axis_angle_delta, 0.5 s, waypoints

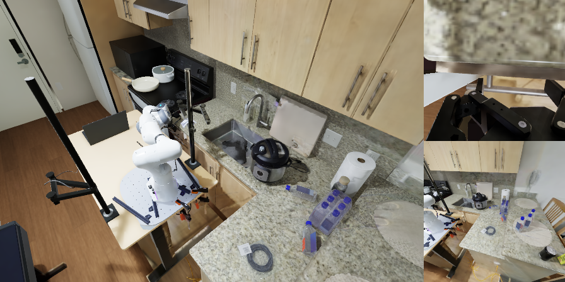R 471 663 97, 30 17 -94, 3 -99 -17, 88. Camera -324 -783 1353, 50 56 -66, 74 -67 0

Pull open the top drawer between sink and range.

position: -0.7 -0.2 -1.4; rotation: -0.98 0.12 0.13 1.3
